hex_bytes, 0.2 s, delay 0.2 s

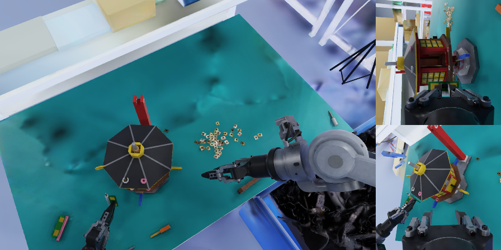R 58 647 191, -70 71 11, 67 60 44, 47. L -215 780 131, 26 26 93, -5 97 -25, 13. Camera 906, 0 89 45, 100 0 0

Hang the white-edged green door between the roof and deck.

8008008008008008007AC9688238298918287EFFFF
